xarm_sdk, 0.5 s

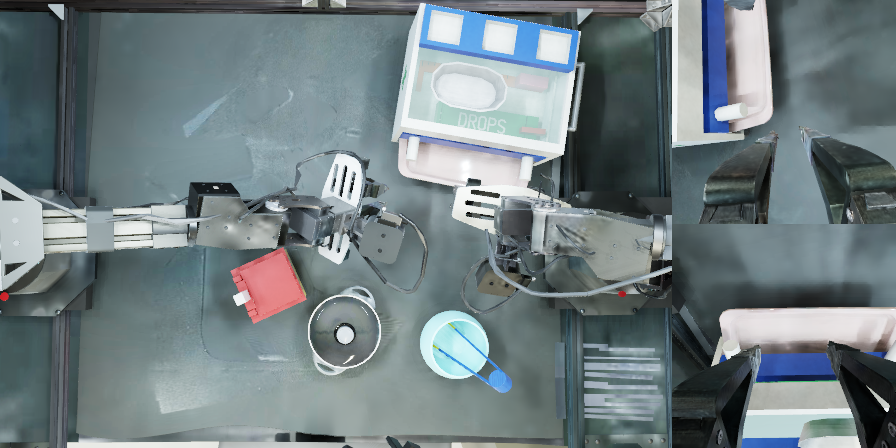R 88 -251 121, 26 -5 -96, 17 99 -1, 49. L 84 -88 116, 21 -68 -70, -89 17 -43, 16. Camera 1 -1 861, 6 -3 -100, 0 -100 3
right.set_servo_cartesian([88.0, -251.1, 120.6, -179.5, 15.3, 170.6])
right.set_gripper_position(727)
left.set_servo_cartesian([83.7, -88.5, 115.9, -148.5, -34.6, -120.2])
left.set_gripper_position(229)

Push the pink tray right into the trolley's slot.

right.set_servo_cartesian([75.7, -230.1, 73.6, -179.1, 15.3, 171.2])
right.set_gripper_position(739)
left.set_servo_cartesian([82.0, -31.1, 133.7, -148.3, -34.3, -120.5])
left.set_gripper_position(236)
